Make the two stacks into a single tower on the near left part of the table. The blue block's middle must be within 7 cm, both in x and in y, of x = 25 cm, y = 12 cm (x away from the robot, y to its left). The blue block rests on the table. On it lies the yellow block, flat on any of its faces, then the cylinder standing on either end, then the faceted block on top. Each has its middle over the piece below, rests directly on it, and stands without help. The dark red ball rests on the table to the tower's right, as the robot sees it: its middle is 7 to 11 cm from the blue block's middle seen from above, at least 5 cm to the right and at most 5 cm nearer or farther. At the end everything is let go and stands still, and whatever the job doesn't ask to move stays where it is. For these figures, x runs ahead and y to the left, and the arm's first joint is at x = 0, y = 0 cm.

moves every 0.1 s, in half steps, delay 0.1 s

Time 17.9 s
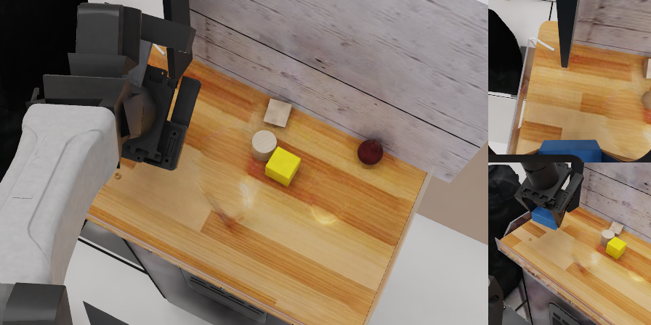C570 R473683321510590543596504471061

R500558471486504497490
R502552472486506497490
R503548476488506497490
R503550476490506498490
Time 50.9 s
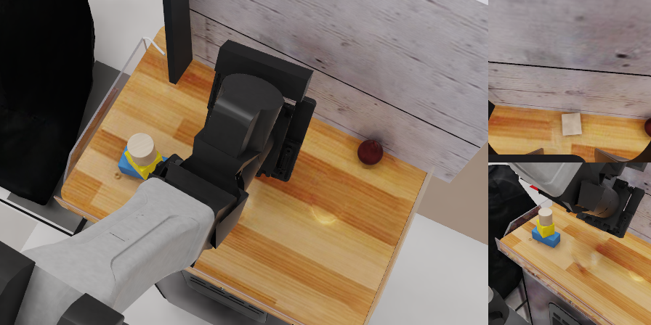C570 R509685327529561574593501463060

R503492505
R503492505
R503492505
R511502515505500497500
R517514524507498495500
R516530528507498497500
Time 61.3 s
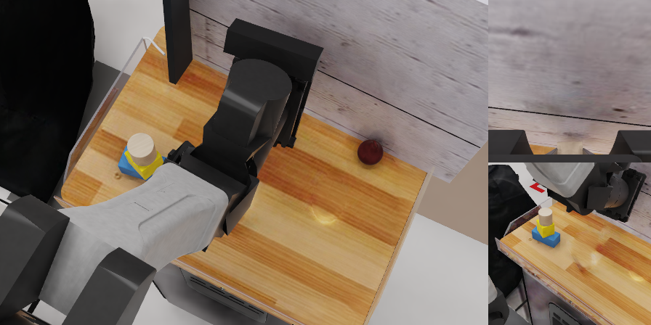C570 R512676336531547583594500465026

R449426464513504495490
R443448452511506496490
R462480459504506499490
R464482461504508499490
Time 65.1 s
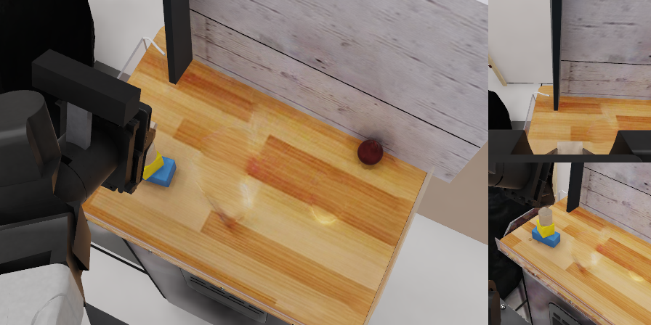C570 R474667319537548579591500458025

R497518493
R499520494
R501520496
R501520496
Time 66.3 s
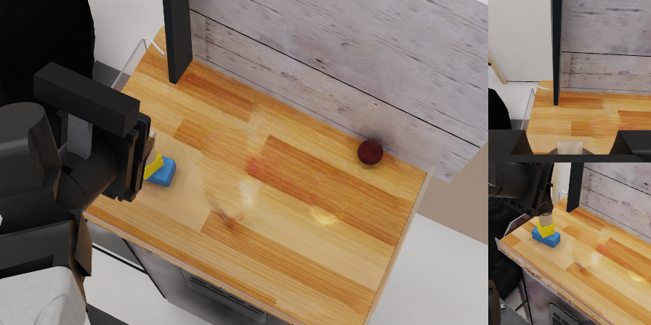C570 R474671318537549579591499458025

hold
R500504500
R500506500
R500506500500502500540
R500504500498502500540
R500500500500502500540
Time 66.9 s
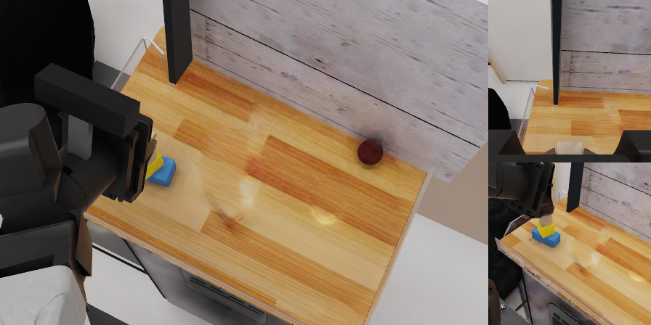C570 R474672318537549579591499458044

R502498500500500500519
hold
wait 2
R494460509510500502500
R487424520519500504500
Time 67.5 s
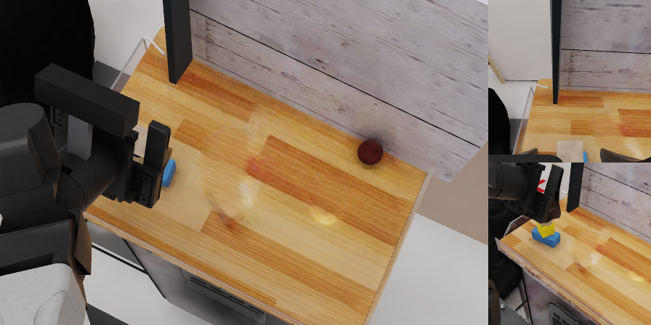C570 R474672318538550578590499457074

R489400512518500504500
R488384506513500505500
R512412491503502503500
R532442485498502502500
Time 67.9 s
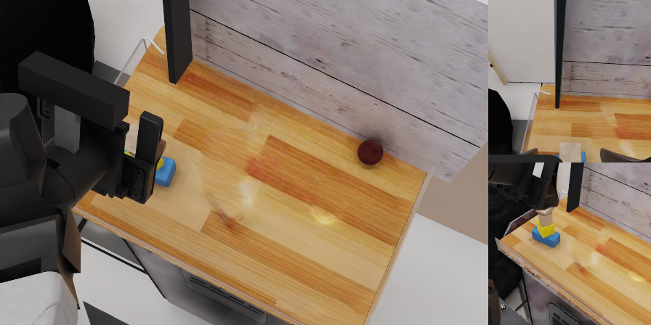C570 R473661316537549579591499458074

R557470484498500502495
R569482487497496503495
R568488489497490503500
R562500489495486503500
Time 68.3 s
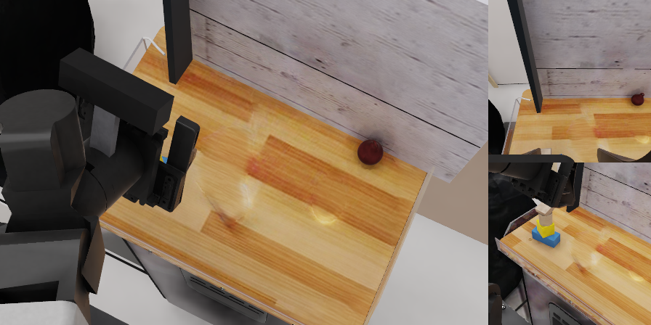C570 R485659312542551575587499451067

R559506491495482503500
R559510491495480503500
R534512495495478503500
R534518495493478503493
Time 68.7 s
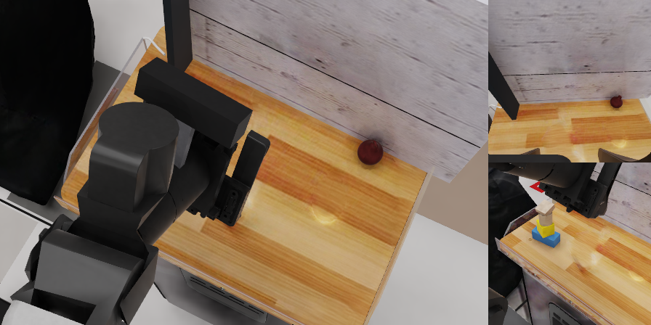C570 R500660309542554573586500450069

R544518496493480503493
R566518490493484503500
R542510497496484501500
R545498500500482500495
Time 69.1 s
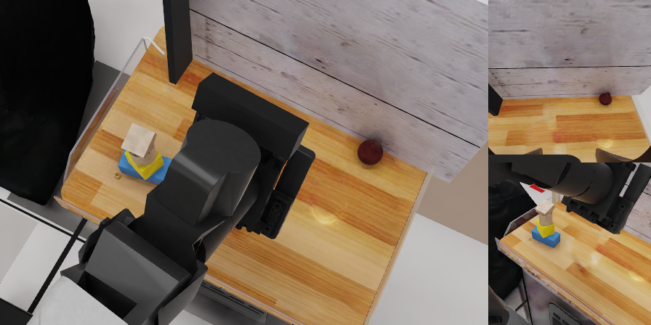C570 R508664306540559571587501451062

R557490503502484498500
R579490497502488498500
R558478507505486495500
R560480514506486493500
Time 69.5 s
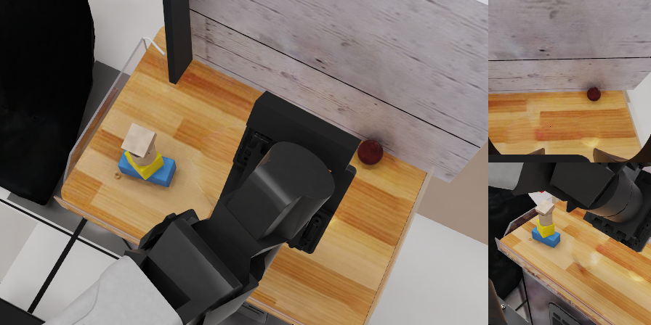C570 R519669303536563569588503452057

R569488520504486493500
R582500517501490494500
R558494513503492495500
R544498524506492493500
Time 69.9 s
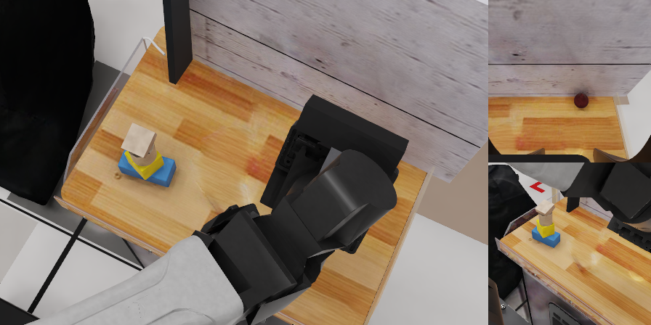C570 R528673303533564569589503454057

R538500533506492491500
R537510535503494495500
R530510531
R528502529503496495500
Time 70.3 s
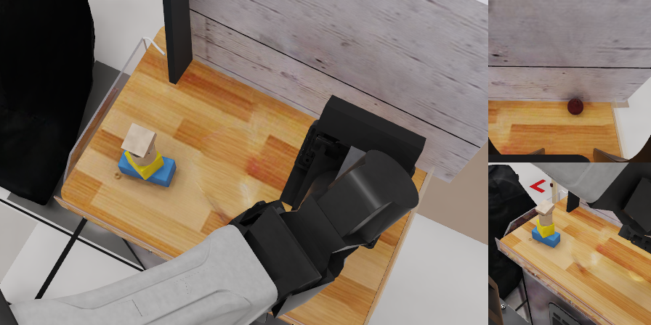C570 R532677306533564570589503455057

R525492526503496495500
R523490526503498495500
R523490526503498495500
R521490525503498495500
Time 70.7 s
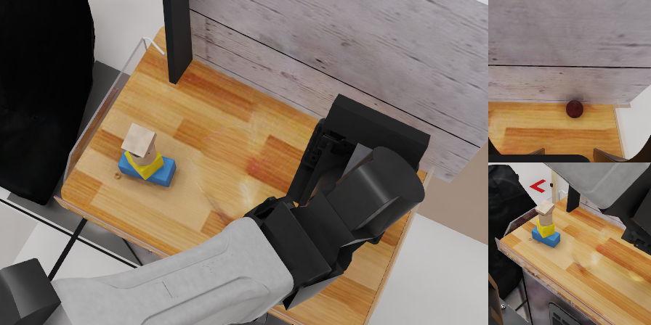C570 R533679309532563570590503457057

R521492523503500495500
R523492524503500495500
R522490521503500495500
R519488517
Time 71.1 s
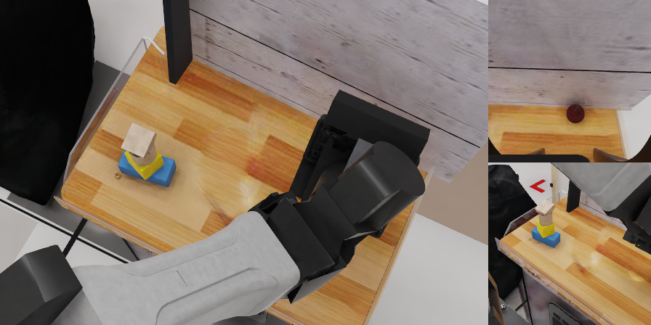C570 R534681310531563571590503457057

R519482515503502495500
R517482514503502495500
R517482514503502495500
R517482514
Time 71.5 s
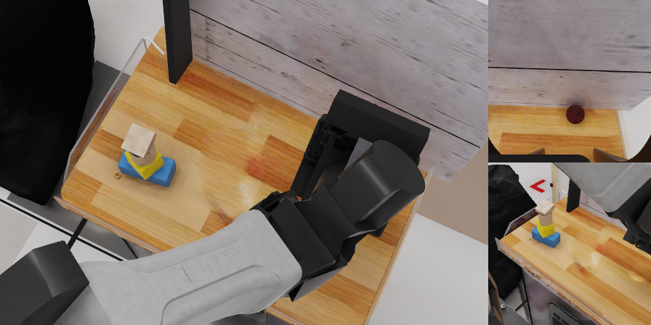C570 R534681311532563571590502457057

R514486509
R509490506
R503496503
hold
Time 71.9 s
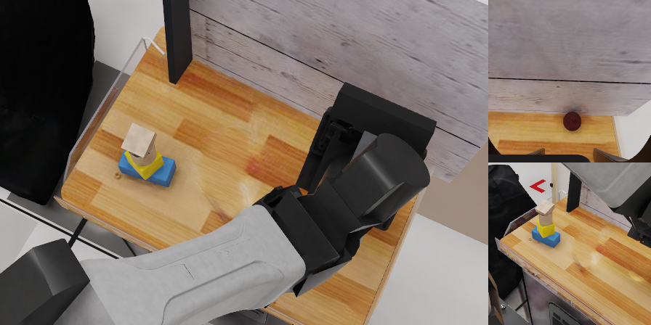C570 R536679312534561571590501457057

hold
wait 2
R506512510502498500500
R514522518504498499500
R515534524
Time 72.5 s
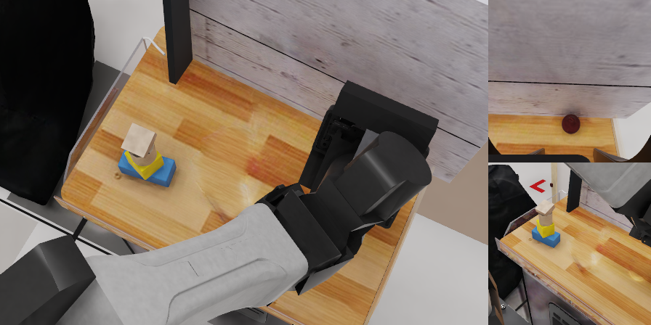C570 R538680313535560572590500456057

R510536527504498501500
R506534526504498501500
R505530522504498501500
R504532517504500501500
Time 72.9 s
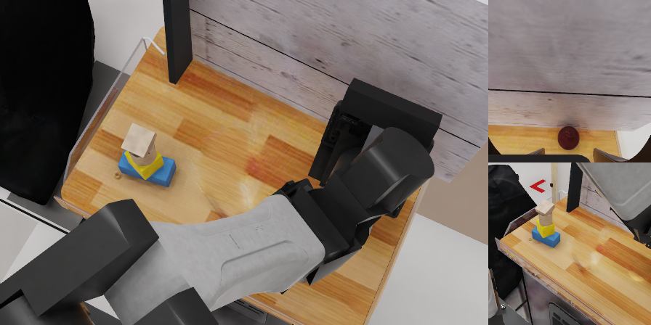C570 R541685318535557574590500457057

R504530517
R498524510502500502500
R499522506503500503500
R503514507
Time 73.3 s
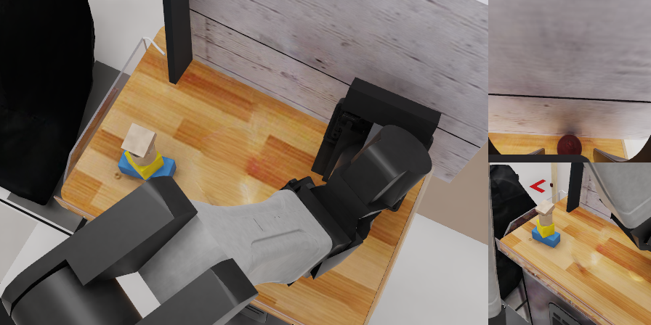C570 R542688321536555576591500458057

R496518501
R495518503502500502500
R498514508504500499500
R495516503
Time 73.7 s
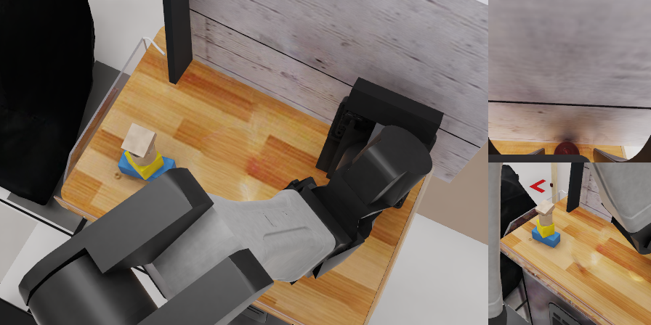C570 R544689323537552577590499457057

R492522498501500504500
R494524501
R492522498
R490522498
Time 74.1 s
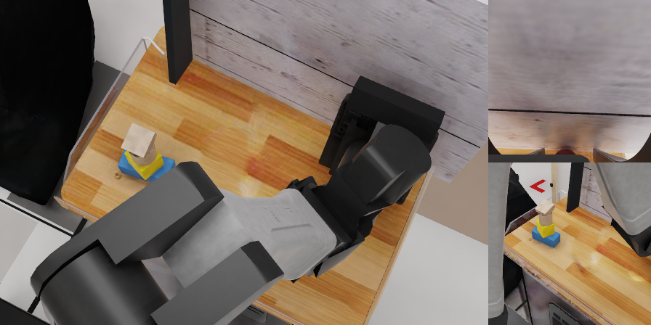C570 R545690324538551577590500456057

R490522498
R490522498
R491522496
R490522498
R490522498
R491522496
R491522496
R490522498
R490522498
R490522498
R490522498
R492520498
R492518498498496502500
R492518498
R493518496495496503500
R491520496493496505500
R489522493492496506500
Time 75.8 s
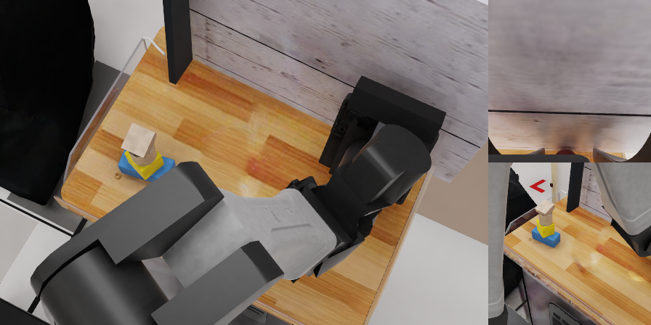C570 R544690324537552577590501456057

R489518493493496505500
R495506497
hold
hold
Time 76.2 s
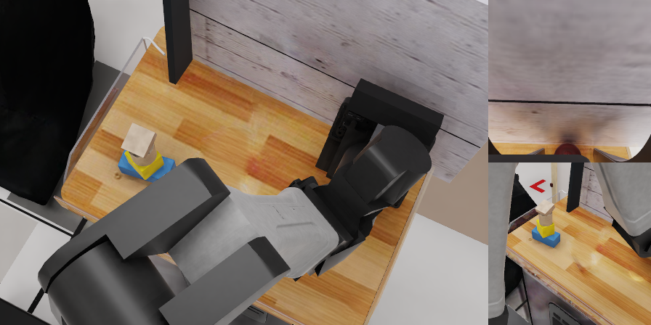C570 R544692323536554576590502456057

R496500499
R496502499
hold
hold
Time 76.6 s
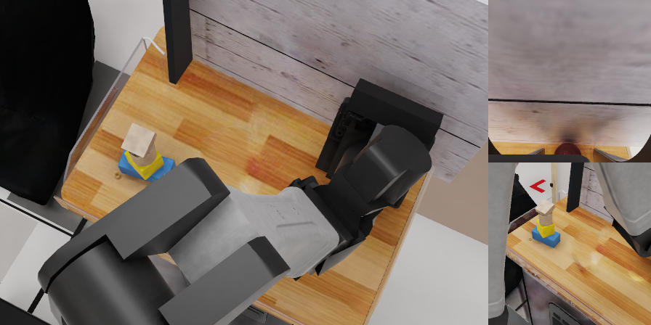C570 R543692323535555576590502457057

hold
hold
hold
R498498502502500500460
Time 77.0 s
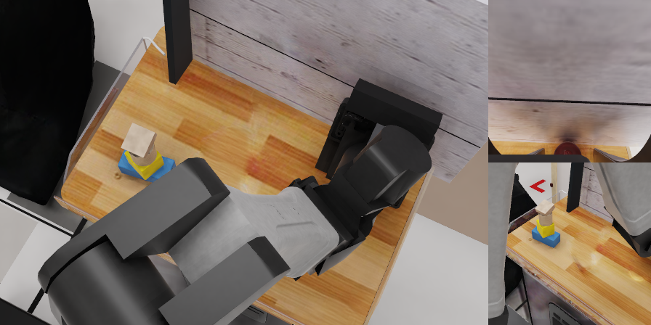C570 R543693323535555576590501457057

R498498500502500500460
R498498500500500500469
R498500500500500500484
R498498500500500500484
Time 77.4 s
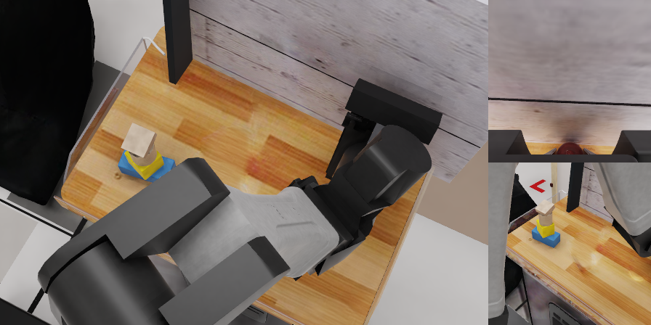C570 R543693323535555576590501457028

R498498500500500500484
R504476501503500495490
R507454504508500492490
R502436498506500491490
R497424493506500493490
R495438493503500497490
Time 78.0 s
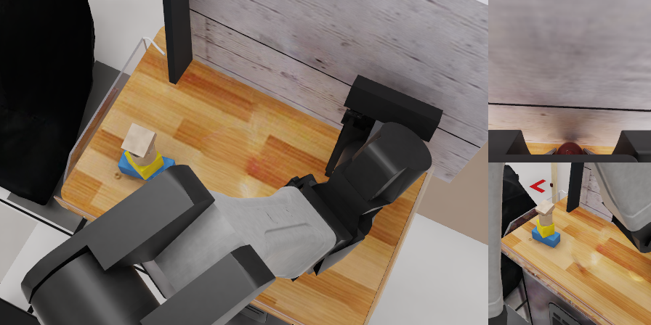C570 R542687323535555576591501458028

R497458493502500498490
R497474493500502500490
R499478494
R507476497
